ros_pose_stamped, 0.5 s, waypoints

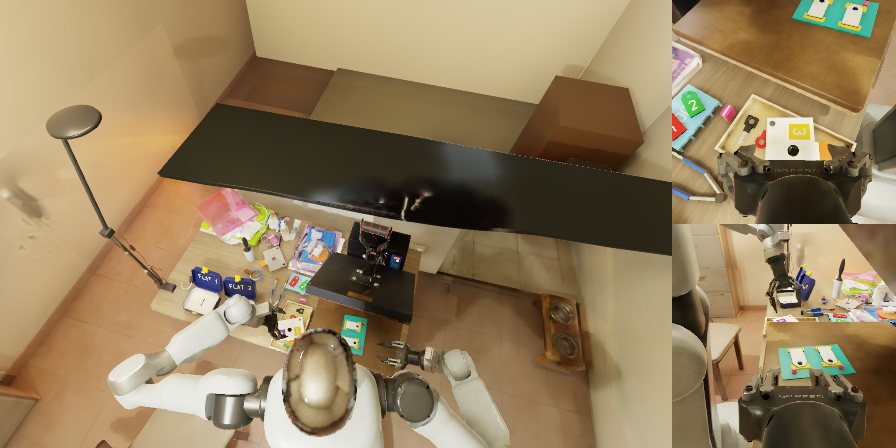R 192 -198 174, 30 81 -49, 94 -35 1, 41. L 325 162 77, 9 -50 -86, -99 -16 -1, 99. Camera -101 -20 1455, 56 -2 -83, -2 -100 1
right_pose: {position: {x: 0.1921, y: -0.1979, z: 0.1740}, orientation: {x: -0.708, y: -0.496, z: -0.414, w: 0.286}}
right_gripper: {position: 0.0411}
left_pose: {position: {x: 0.3247, y: 0.1619, z: 0.0772}, orientation: {x: 0.735, y: -0.625, z: 0.204, w: 0.169}}
left_gripper: {position: 0.0987}

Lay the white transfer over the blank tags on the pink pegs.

right_pose: {position: {x: 0.1919, y: -0.1980, z: 0.1737}, orientation: {x: -0.709, y: -0.495, z: -0.414, w: 0.285}}
right_gripper: {position: 0.0417}
left_pose: {position: {x: 0.3247, y: 0.1502, z: 0.0598}, orientation: {x: 0.735, y: -0.624, z: 0.205, w: 0.169}}
left_gripper: {position: 0.0999}
